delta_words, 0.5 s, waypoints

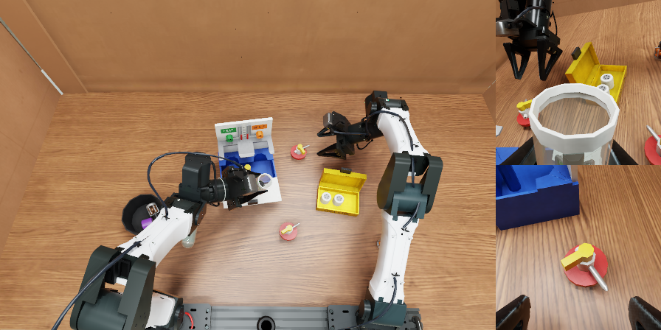R 222 827 503, -78 62 7, 11 2 99, 67. L 27 736 326, 91 30 27, 20 26 -95, 39. Camera 923, -1 89 46, 100 1 0

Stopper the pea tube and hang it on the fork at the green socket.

R left 6 down 37 away 5 tipnear 1 ccw 1 open 1 L left 7 near 1 ccw 2 close 10
